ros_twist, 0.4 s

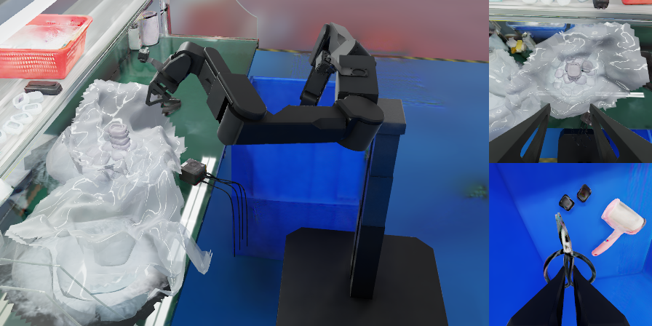R 150 -496 -197, -2 3 -100, -24 -97 -2, 11. L 571 191 360, 64 1 -77, 2 -100 1, 61. Camera 103 1563 1107, 12 -82 -56, -99 -15 0

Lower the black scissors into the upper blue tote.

right_twist: {linear: {x: -0.009, y: -0.008, z: -0.113}, angular: {x: 0.01, y: -0.02, z: 0.02}}
right_gripper: {position: 0.000}
left_twist: {linear: {x: 0.000, y: 0.000, z: 0.000}, angular: {x: 0.00, y: 0.00, z: 0.00}}
left_gripper: {position: 0.062}
